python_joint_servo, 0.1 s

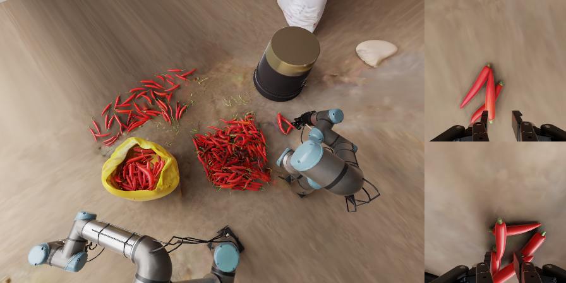R joints 14 -105 150 -136 -65 -86, 305 -507 75, 42 8 -91, -19 98 0, 33. L joints 129 -53 75 -109 -92 -33, 476 838 103, -2 -5 -100, -95 31 0, 35. Camera 200 232 1328, 24 -19 -95, -61 -79 0
right.servo_j([0.248, -1.840, 2.611, -2.368, -1.135, -1.509])
right.gripper.move(0.033)
left.servo_j([2.244, -0.928, 1.300, -1.898, -1.601, -0.582])
left.gripper.move(0.035)

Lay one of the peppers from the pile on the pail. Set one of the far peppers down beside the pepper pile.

left.servo_j([2.240, -0.904, 1.292, -1.908, -1.608, -0.584])
left.gripper.move(0.034)
